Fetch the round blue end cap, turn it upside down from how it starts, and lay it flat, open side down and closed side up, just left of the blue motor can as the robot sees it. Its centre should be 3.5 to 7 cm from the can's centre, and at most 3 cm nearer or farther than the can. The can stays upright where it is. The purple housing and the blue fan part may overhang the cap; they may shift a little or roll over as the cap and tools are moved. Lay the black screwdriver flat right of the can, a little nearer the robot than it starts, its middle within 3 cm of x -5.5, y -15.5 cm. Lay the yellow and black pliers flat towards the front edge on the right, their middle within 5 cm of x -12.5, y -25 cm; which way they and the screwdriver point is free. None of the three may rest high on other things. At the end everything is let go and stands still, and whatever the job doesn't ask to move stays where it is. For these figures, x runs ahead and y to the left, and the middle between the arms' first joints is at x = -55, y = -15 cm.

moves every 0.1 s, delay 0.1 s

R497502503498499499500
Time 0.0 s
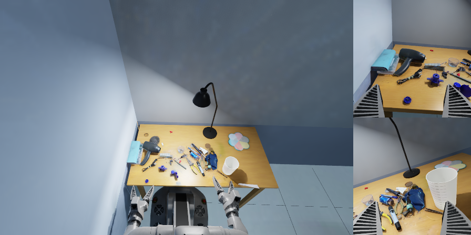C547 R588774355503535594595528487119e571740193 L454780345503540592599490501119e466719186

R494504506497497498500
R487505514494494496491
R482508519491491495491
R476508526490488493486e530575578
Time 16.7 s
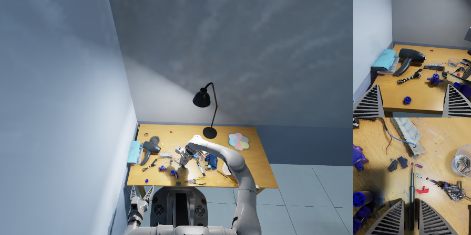C547 R521813401484598512560500580025e588706343 L454780345503540592599490501119e466719186

R497501502
R497501503
R498504502
R499504501
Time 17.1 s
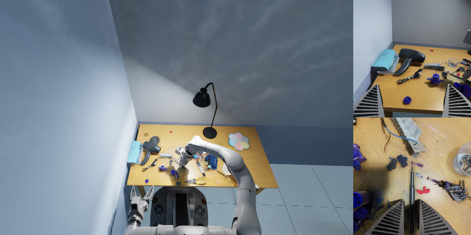C547 R520814401484598512560500580025e588705343 L454780345503540592599490501119e466719186

R500505500
R500505500
R500504501
R500503501
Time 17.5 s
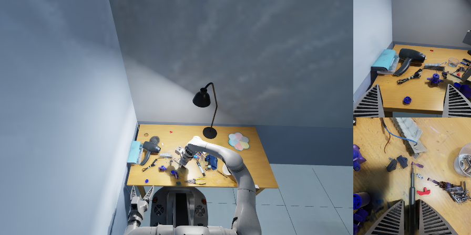C547 R520815401484598512560500580025e587706343 L454780345503540592599490501119e466719186

R501503500501500500480
R501503500501500500480
R500503499500500500494
R499502499
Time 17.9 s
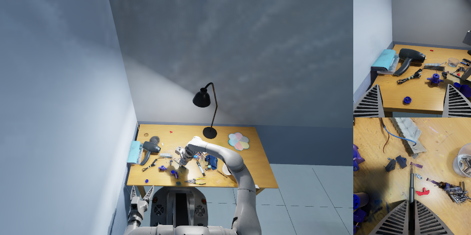C547 R520815402484598513560499580008e588706343 L454780345503540592599490501119e466719186

R500502499
R500502498
R500502498
R500502498
R500502498
R500502498
R500502498
R500502498
R500502498
R500502498
R500500498
R500497498
R502491495
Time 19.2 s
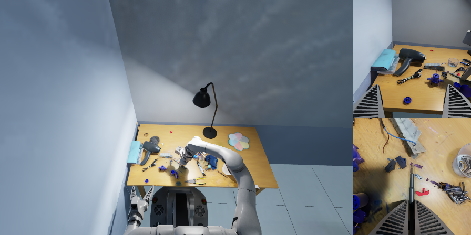C547 R520815402484598514560499580008e588705343 L454780345503540592599490501119e466719186

R503485492
R507482488
R511484481501501500500
R513492479
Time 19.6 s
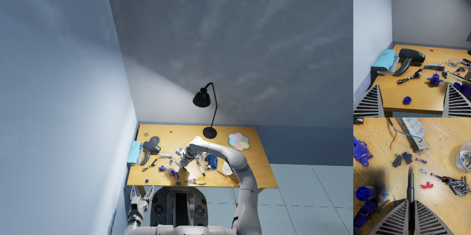C547 R522811396484598513560499580008e592703342 L454780345503540592599490501119e466719186

R511497482
R508499486500501501500
R507502490
R506504493
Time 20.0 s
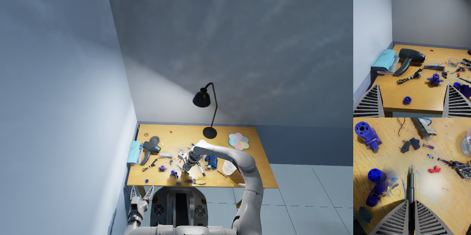C547 R525811389484598512560500580008e600702340 L454780345503540592599490501119e466719186

R504505494
R503505494
R502505495
R501505497
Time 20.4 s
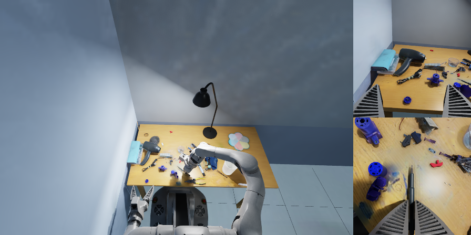C547 R527813386484598513561500580008e603703339 L454780345503540592599490501119e466719186

R501506498
R501506499
R502505500
R502504501
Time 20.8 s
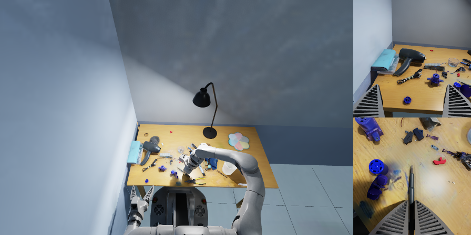C547 R527814385483598512561500579008e603704339 L454780345503540592599490501119e466719186

R501503501
R501502502
R501501502
R501501502
R501501502
R501501502
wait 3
R501501500501501500506 L500505503502500500493
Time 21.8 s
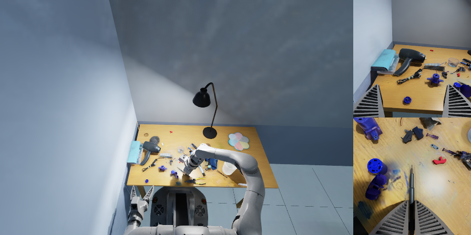C547 R527815385483598513561500579008e603704339 L454780345503540592599490501119e466719186

R501501500500501500506 L499510506504501501493
R500500500500500500505 L500500500500500500500
R500500500 L500500500500500500500
hold
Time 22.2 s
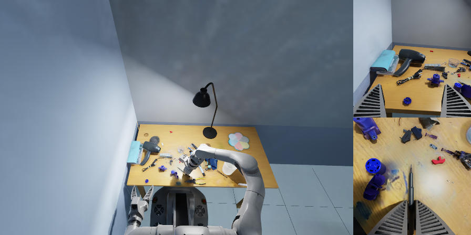C547 R527815386484598513561499579012e604704339 L454781346503538592599490501112e466721187

L500503501
hold
hold
hold
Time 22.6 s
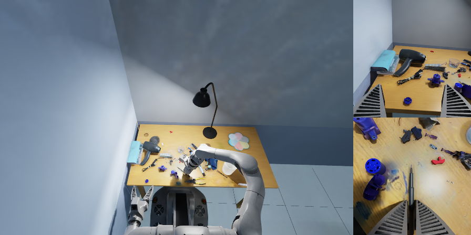C547 R527815386484598513561499579012e604704339 L454782346503538593599490501112e466721187

hold
hold
R500498500500500500513 L499507504503500501490
R500496500500500500513 L499513507505501501490
R501490499500500500508 L499523513509502502471e474527509
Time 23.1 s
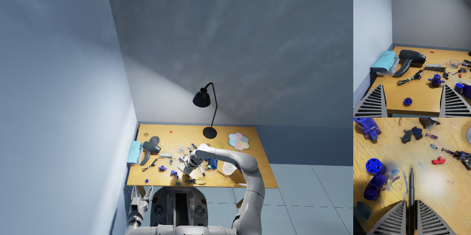C547 R527815386484598513561499579020e604704339 L454784347503535594600490500104e465724188

R502485498 L498528517511502503477e468537515
R502484499 L499526517511502502490
R503480499 L498525518511502502477
R504476499 L498526518512502502476e484541526
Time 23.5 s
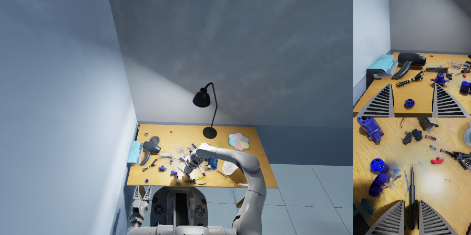C547 R528811385484598513561500579025e605702339 L453795352505522597600494497070e457737193

R504476500 L498524517511501502489e483537528
R502482500 L498514513507501501500
R501485499 L498511511505500501488
R501485499 L498511509504500501488
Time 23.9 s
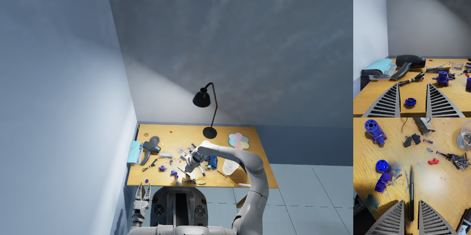C547 R529804384484598513561500579025e607698338 L453803358506511599600497494048e453749202

R502486500 L499512509504501501494
R502488500 L500509508503501501500
R501489499 L498507506503500500500
R500491500 L499505504
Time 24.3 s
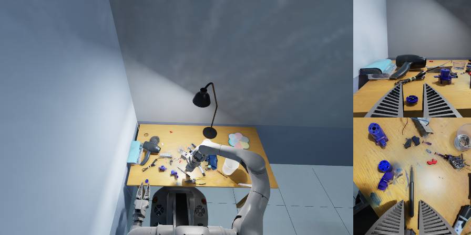C547 R530800383484598513561500579025e608696337 L452808360507506600600498494037e452755208

R500492500 L499504504502500500500
R500493500 L499503504
R500494500e500489499 L499504504
R500495499e500489499 L499504503
